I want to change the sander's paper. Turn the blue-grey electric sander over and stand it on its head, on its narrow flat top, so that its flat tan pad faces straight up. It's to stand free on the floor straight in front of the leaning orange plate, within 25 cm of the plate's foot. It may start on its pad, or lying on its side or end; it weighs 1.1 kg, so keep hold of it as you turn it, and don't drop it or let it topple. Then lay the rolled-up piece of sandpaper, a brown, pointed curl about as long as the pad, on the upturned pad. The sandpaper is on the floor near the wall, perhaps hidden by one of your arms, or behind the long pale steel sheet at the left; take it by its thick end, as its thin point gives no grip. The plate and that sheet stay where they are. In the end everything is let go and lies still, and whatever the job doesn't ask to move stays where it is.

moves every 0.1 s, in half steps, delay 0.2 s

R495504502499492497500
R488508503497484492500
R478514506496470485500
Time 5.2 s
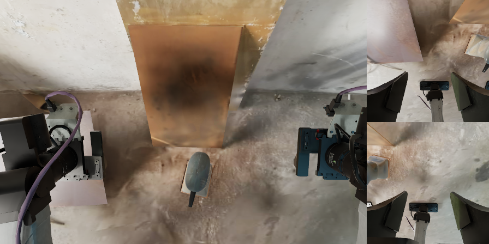C569 R568659285498589546600503500087 L433656283501587548600498500087

R467520510494456480500
R462526512492442473500
R459528513490434467500
R457530514492430464500
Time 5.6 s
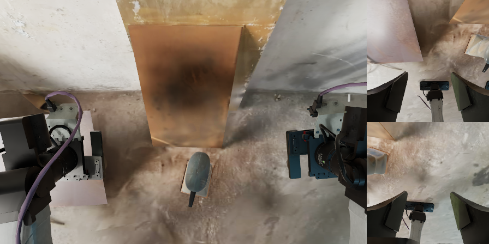C569 R563661286496590544599498515087 L433656283501587548600498500087

R457530514492428464500
R458528512493426462500
R458526512494426463500
R457526509494426463500
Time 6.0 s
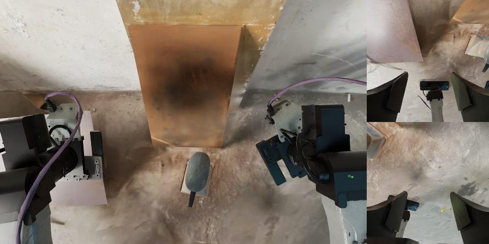C569 R554665287494592538586485549087 L433656283501587548600498500087

R455524509494426463500
R453524508494426463500
R451524507495426461500
R451524503497426462500
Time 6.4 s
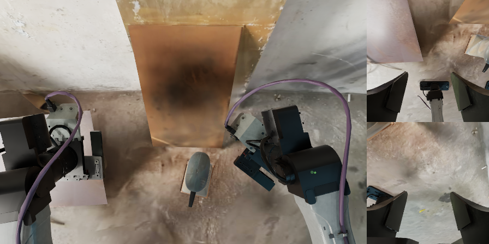C569 R545669288496594534558474578087 L433656283501587548600498500087

R451522503497424462500
R450520500497426462500
R448518499497424462500
R445520496497424462500
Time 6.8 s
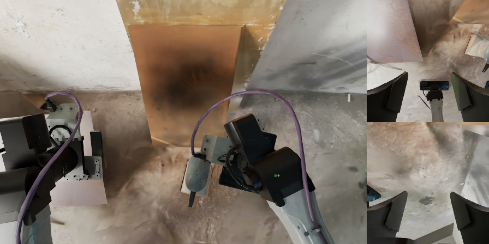C569 R535672288499595532519469593087 L433656283501587548600498500087

R445520491499424462500
R444520489500426461500
R443520486500426461500
R442518483500426461500
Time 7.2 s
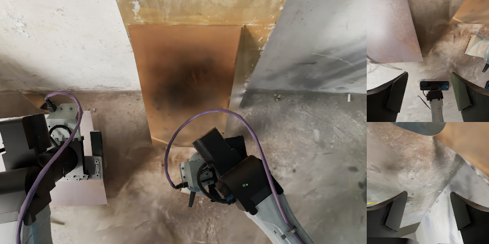C569 R524675286501595531477470593087 L433656283501587548600498500087

R443520482501426459500
R442518477502426460500
R443520475502426460500
R448518473502430460500
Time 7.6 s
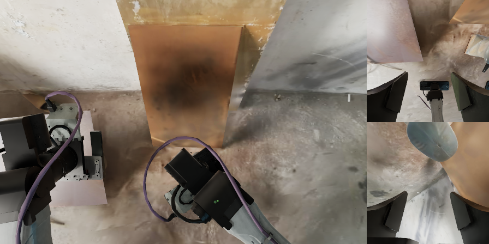C569 R513678283504594533440476576087 L433656283501587548600498500087

R453516473503434462500
R459514474504440465500
R465514474504446467500
R474512480505454469500
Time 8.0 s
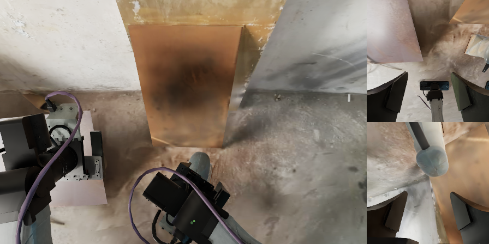C569 R503680277505593536414486550087 L433656283501587548600498500087

R479512482503462473500
R489510486502470475500
R492510488502476479500
R501508494502484481500
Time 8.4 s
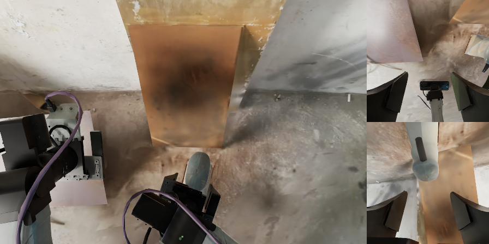C569 R496682274505592539405493529087 L433656283501587548600498500087

R506508496502490486500
R509506500501494487500
R509504500501496487500
R510504498500496489500
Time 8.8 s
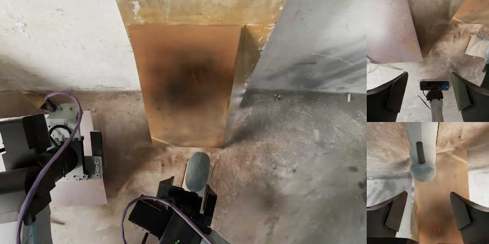C569 R495682273506591541403496522087 L433656283501587548600498500087

R510504498500496489500
R510504498500496489500
R510504498500496489500
R510504498500496489500
R510504498500496489500
R508504497500498491500
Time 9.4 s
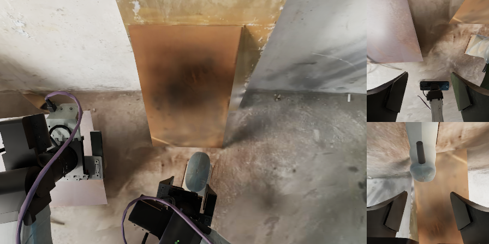C569 R495682273506591541402497521087 L433656283501587548600498500087

R508504497499500493500
R509504495499500493500
R509502495498500495500
R509502495498500495500
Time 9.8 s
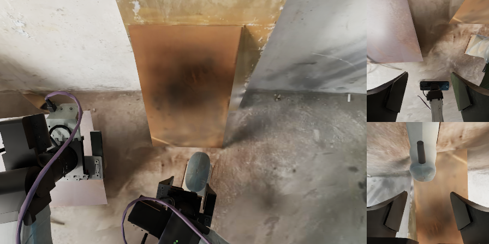C569 R494682273507591542402498520087 L433656283501587548600498500087

R511502496498500495500
R511502496498500495500
R514520502498502495500
R518536508498504495500
R521550516497506497500
R516550524501508503500
R510542528502508505500
R504534526503504508500
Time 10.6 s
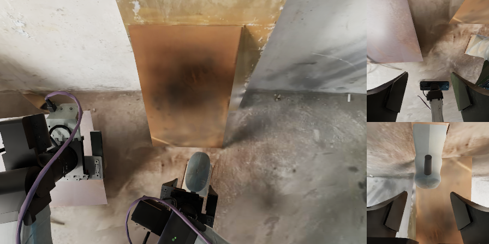C569 R497689273512591540402504521087 L433656283501587548600498500087

R498526525503502508500
R500528526503502508500
R500528526503502508500
R500530526502502505500
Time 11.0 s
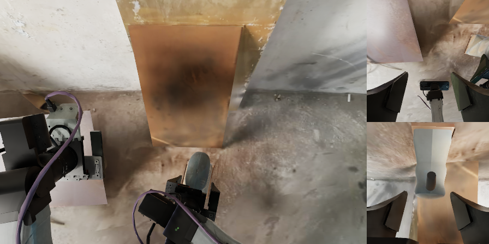C569 R499697276513591540403504522087 L433656283501587548600498500087

R496518520
R496518518
R499520517
R504524517
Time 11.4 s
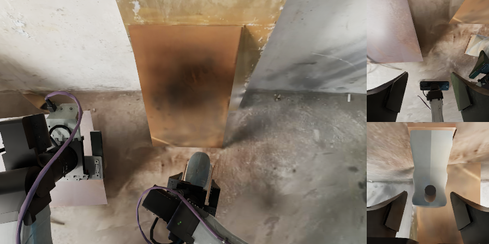C569 R499701279512591541403503523087 L433656283501587548600498500087

R503518514
R501516513
R502516512
R502518512
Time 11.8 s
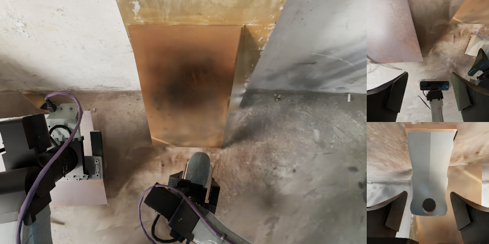C569 R499704280512590541403502522087 L433656283501587548600498500087

R503520512
R502514512
R500510509
R499504506
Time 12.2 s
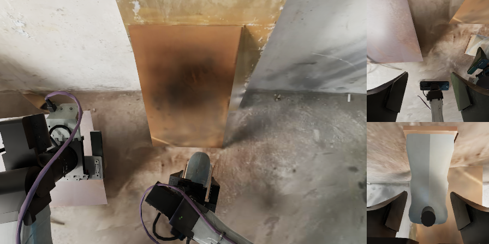C569 R500706281512590541403502522087 L433656283501587548600498500087

R500504504
R502504505
R502504505
R503504503
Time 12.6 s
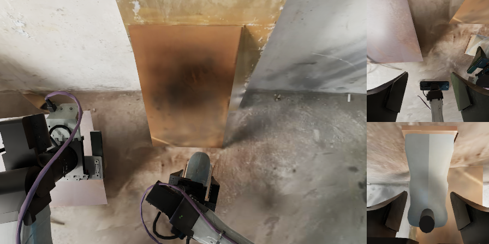C569 R499706282511590541403502522087 L433656283501587548600498500087

R503504503
R503504503
R503504503
R503504503
R503504503
R501504503
hold
R498504499
R499502497
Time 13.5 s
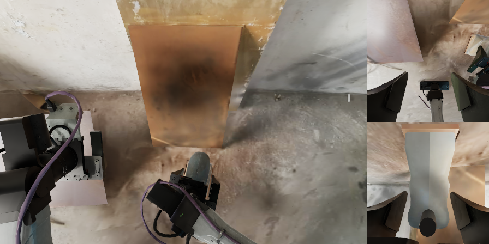C569 R500706282511590541403502523087 L433656283501587548600498500087

hold
hold
R499502497
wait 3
R499502497499500502460
R500502500499500502460
R500500500500500500460
R500500500500500500460
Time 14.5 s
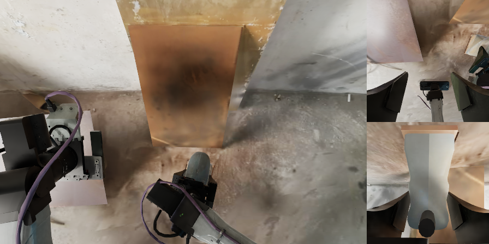C569 R500707282511591541403501523067 L433656283501587548600498500087

R500500500500500500460
R500500500500500500460
hold
hold
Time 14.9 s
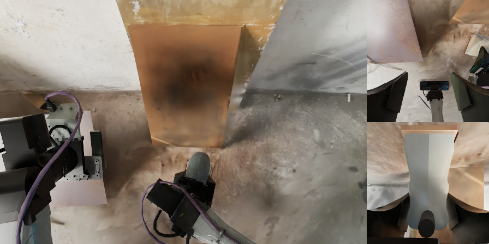C569 R500707282511591541403501523062 L433656283501587548600498500087

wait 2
R499482506506502502490
R496462514509502504490
R495432526519504506490
R493400536529504508490
R495370541535508511490
R496340544538512512490
R502340540530528515490
R509348534521542518490
R518374523509552519490
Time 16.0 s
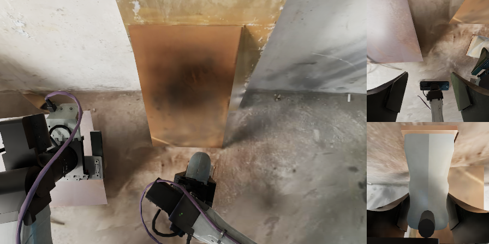C569 R500702281512592538403503524062 L433656283501587548600498500087

R529402508497556516490
R535418495488556517490
R535422489482554521490
R528422486484552528490
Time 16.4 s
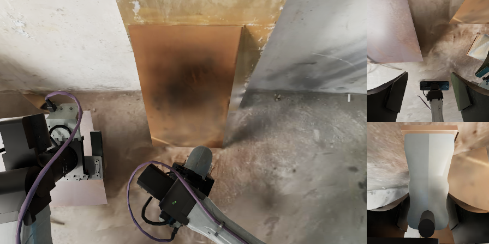C569 R499693283512595529410498544062 L433656283501587548600498500087

R522424484483550530490
R515428480483546534490
R508436477480544537490
R501442477477542542490
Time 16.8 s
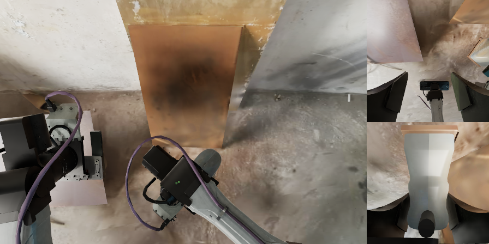C569 R502691281507599509424499565062 L433656283501587548600498500087

R495444476477540547490
R486446477478536551490
R477444477480534557490
R469446476481530564490
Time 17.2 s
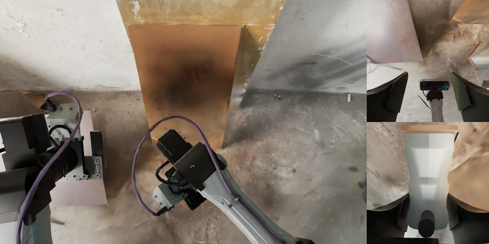C569 R503691280492600494440500580062 L433656283501587548600498500087

R464446473482528571490
R459438474485526579490
R451428477489524585490
R443424482491520590490
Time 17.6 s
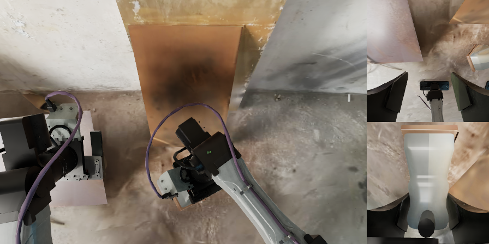C569 R504695278474595482454505589062 L433656283501587548600498500087

R437424484493516595490
R433424488495512596490
R432420490498508595490
R431412494502504590490
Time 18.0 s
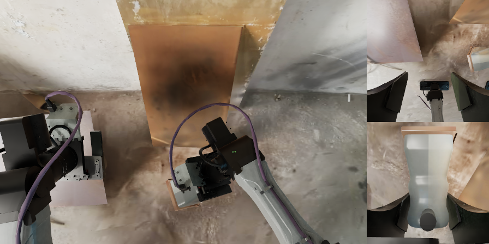C569 R506700276449583478467505594062 L433656283501587548600498500087

R430404496504500587490
R432402496506496586490
R435404498506496586490
R446418498506494581490
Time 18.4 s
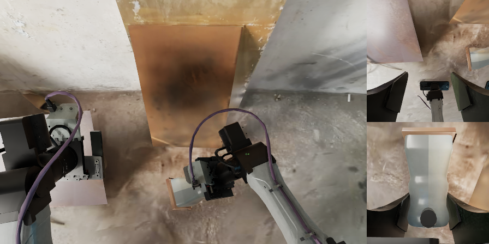C569 R505706275433571478474506596062 L433656283501587548600498500087

R452430499505494579490
R459438504506494570490
R462448507504496565490
R468458508503496554490
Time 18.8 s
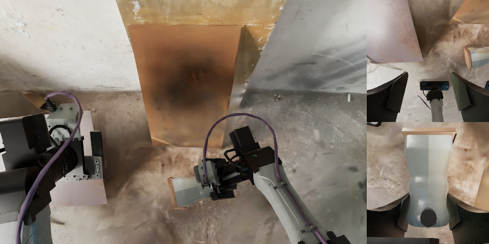C569 R506710275423561478476504597062 L433656283501587548600498500087

R473472508502496545490
R482486507503496534490
R492500508502498525490
R500510509500498520490
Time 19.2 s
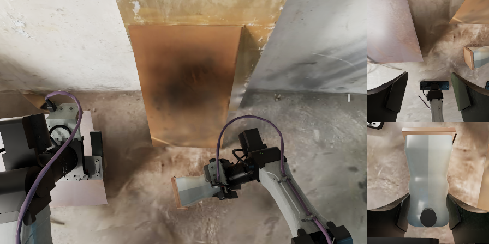C569 R508713275417552478476503597062 L433656283501587548600498500087

R509520510501498513490
R508520508501496513490
R507514505502496512490
R505512504501496507490
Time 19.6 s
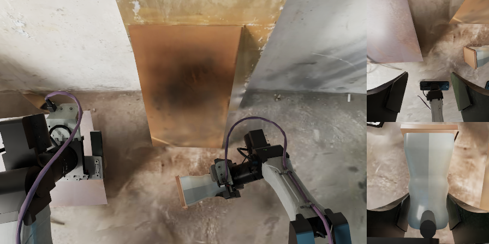C569 R510716276414546477476503597062 L433656283501587548600498500087

R505512504
R504512506
R504512506
R504512506
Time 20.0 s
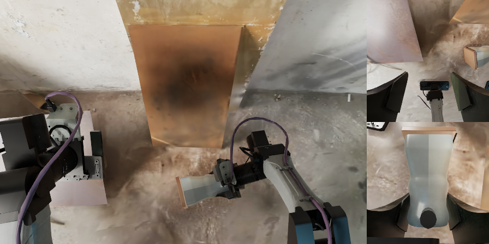C569 R510716276412542476475501597062 L433656283501587548600498500087

R504512506
R504512506
R504512506
R504512506
R504512506
R504512506
R504512506
R504512506
R502512505501500498526
R503512503501500498526
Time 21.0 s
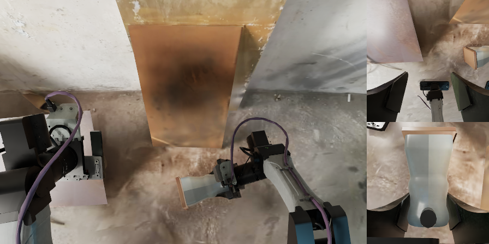C569 R510716276412541476474501597062 L433656283501587548600498500087

R501510503500500500523
R498502495
R496500494
R497498492
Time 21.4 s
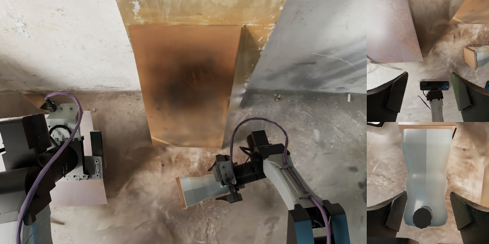C569 R511718277413543477474500597087 L433656283501587548600498500087

R512490498499500497500
R526484500499500493500
R551470507500500485500
R569454512501500477500
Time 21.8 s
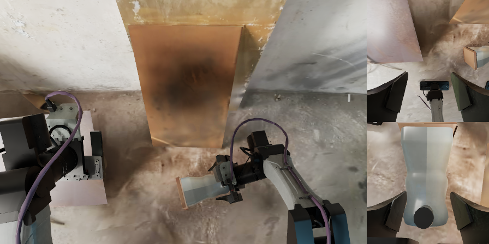C569 R512718277413544477475499597087 L433656283501587548600498500087

R574440515503498469500
R576432507502496461500
R546418498499492452500
R524406495500492445500
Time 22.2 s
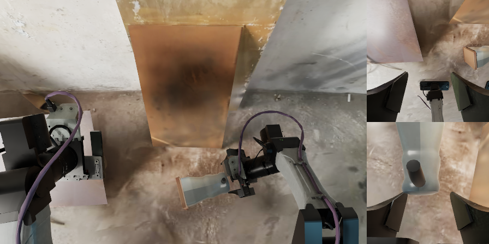C569 R522716282419555481476499597087 L433656283501587548600498500087

R481386489504494436500
R447376481509496430500
R429384467514502428500
R430398456521510426500
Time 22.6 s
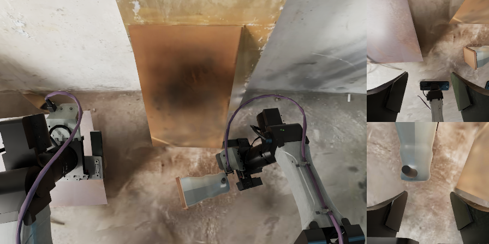C569 R523704287438576481469498595087 L433656283501587548600498500087

R457440449519518427500
R476468450518524429500
R503496462515528435500
R514510473513528440500
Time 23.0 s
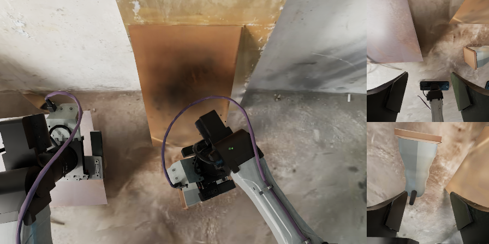C569 R506692282467594489462497592087 L433656283501587548600498500087

R520518485512526448500
R518514488511522455500
R516504489511516465500
R516498489510514472500
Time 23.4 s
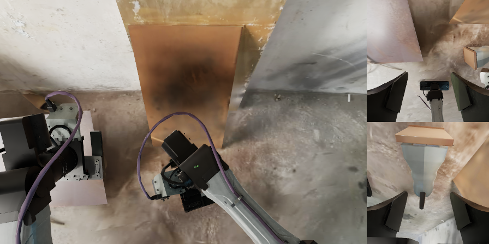C569 R505695277493600496469501595087 L433656283501587548600498500087

R515492491507510479500
R514490493504508486500
R512488492502506490500
R510488491501504492500
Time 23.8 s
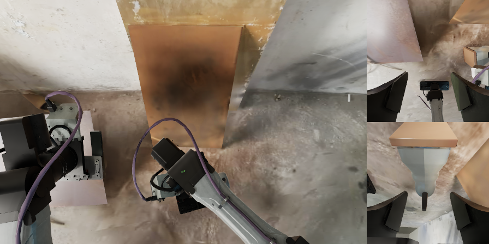C569 R506697276503600500473501596087 L433656283501587548600498500087

R510488491501504492500
R508488491499504493500
R508488491499502493500
R508488491499502493500
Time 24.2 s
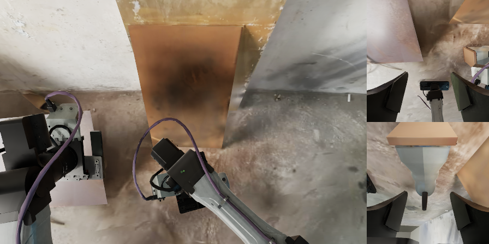C569 R506697277505600501474500597087 L433656283501587548600498500087

R508488491501502494500
R508488491501502494500
R508488491501502494500
R508488491501502494500
R508488491501502494500
R506488492
R502490494
R501490498
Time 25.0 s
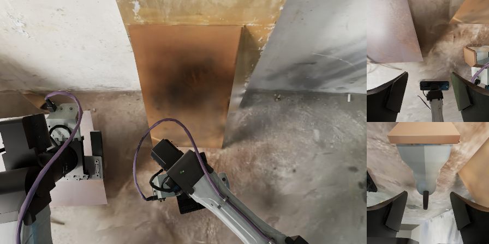C569 R507697276507600501475501597087 L433656283501587548600498500087

R499492502
R497492501
R497492501
R497492501
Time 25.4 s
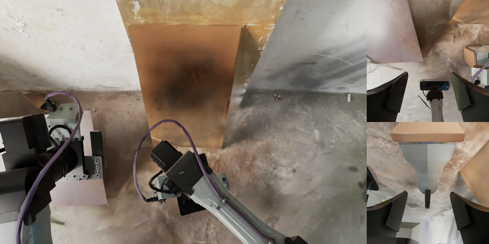C569 R507697275508600500475502597087 L433656283501587548600498500087

R497492501
R497492501
R497492501
R497492501
R497494501
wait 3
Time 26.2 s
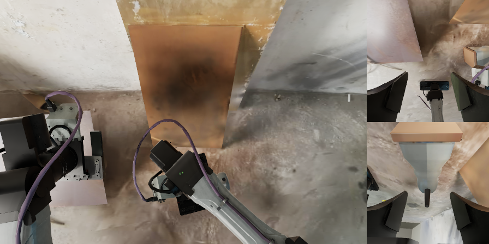C569 R507696275508600501475501597087 L433656283501587548600498500087

hold
R500520500500500500491
R502540496500500500491
R502558496500500500494
R501568498
R495560507504500506500
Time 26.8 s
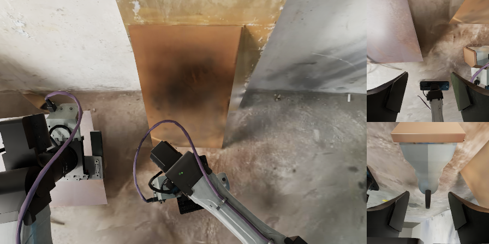C569 R508698275509600499475503597079 L433656283501587548600498500087

R492552509508500508500
R491536511508500508500
R492532509508500508500
R494530508506500507500
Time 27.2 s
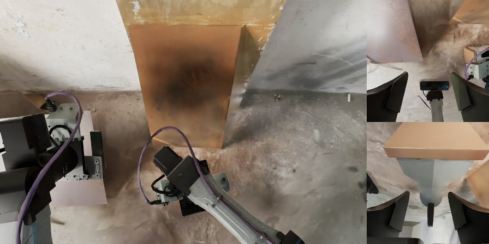C569 R509707273511599498475505597079 L433656283501587548600498500087

R498532506504500506500
R498526506504500506500
R497526507504500506500
R498526506504500506500
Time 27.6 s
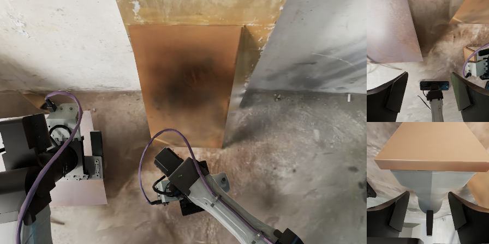C569 R508710274510599499475504597079 L433656283501587548600498500087

R500528504
R500530504
R500524504
R499518506
